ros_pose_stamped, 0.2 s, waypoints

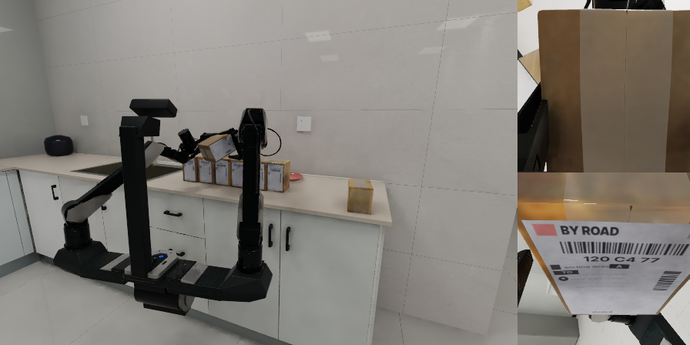R 345 -144 236, 37 92 -14, 30 -26 -92, 106. L 405 -96 240, -19 -96 22, -30 27 92, 79. Camera -737 -523 371, 95 20 -22, 21 -98 0
right_pose: {position: {x: 0.3455, y: -0.1437, z: 0.2362}, orientation: {x: -0.755, y: -0.001, z: -0.244, w: 0.609}}
right_gripper: {position: 0.1056}
left_pose: {position: {x: 0.4047, y: -0.0957, z: 0.2402}, orientation: {x: 0.602, y: -0.170, z: 0.063, w: 0.777}}
left_gripper: {position: 0.0794}

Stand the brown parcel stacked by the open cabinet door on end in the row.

right_pose: {position: {x: 0.3448, y: -0.1330, z: 0.2333}, orientation: {x: -0.757, y: -0.008, z: -0.238, w: 0.608}}
left_pose: {position: {x: 0.4052, y: -0.0958, z: 0.2398}, orientation: {x: 0.601, y: -0.164, z: 0.066, w: 0.779}}
left_gripper: {position: 0.0618}
